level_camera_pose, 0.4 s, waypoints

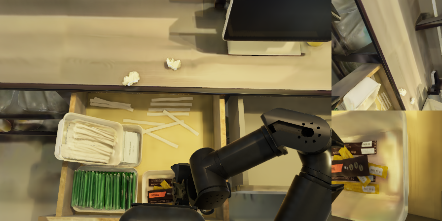R 33 1020 40, -28 96 -1, 2 0 -100, 53. L -540 706 131, 41 59 70, 86 2 -52, 105. Camera 904, 0 95 31, 100 0 0
R508755260472596499502500400053 L365677283541559570586502448105

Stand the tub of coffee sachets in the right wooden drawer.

R508745270478597493503494400049
